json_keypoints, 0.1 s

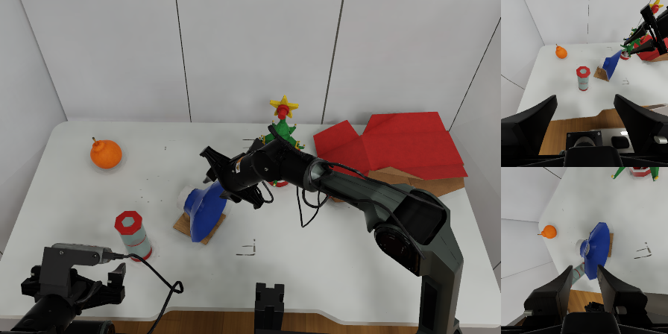R 321 92 201, 30 52 -80, -39 -70 -60, 41. L 101 296 254, 81 -7 -59, -8 -100 0, 100. Camera -235 9 980, 62 1 -79, 2 -100 0
{"right": {"points": [285.2, 29.7, 296.9, 333.6, 113.3, 219.4, 309.3, 70.6, 182.5]}, "left": {"points": [3.6, 304.1, 324.2, 95.7, 236.2, 254.2, 105.4, 355.6, 253.8]}}

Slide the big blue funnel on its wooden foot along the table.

{"right": {"points": [290.6, 39.5, 282.5, 338.6, 122.9, 204.7, 314.9, 81.1, 168.5]}}
